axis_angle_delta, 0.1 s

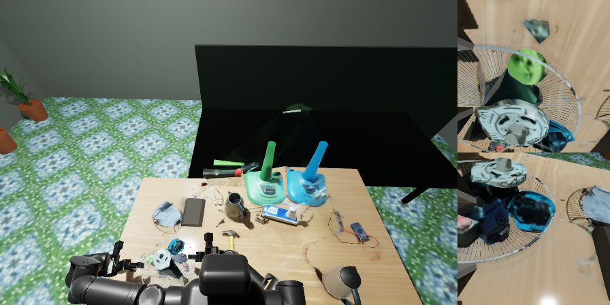R 266 207 103, 15 67 -73, 18 -75 -64, 65. L 197 522 106, 13 -57 -81, 16 -79 59, 62. Camera -55 -24 1432, 66 3 -75, 4 -100 0

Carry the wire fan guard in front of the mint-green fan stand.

right position: 0.2 0.4 -0.1; rotation: -0.03 -0.59 0.81 0.3; gripper: 6.6
left position: -0.4 0.3 -0.3; rotation: 0.58 0.69 -0.43 1.2; gripper: 6.3
